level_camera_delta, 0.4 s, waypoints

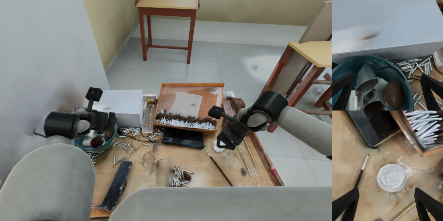R 226 528 350, -20 97 17, 63 0 78, 70. L -237 492 419, 14 72 68, 98 -1 -20, 88. Base. Camera 612, 1 73 69, 100 -1 0

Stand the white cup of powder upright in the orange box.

R505544508498499500502 L500500500500500500502 B500500500
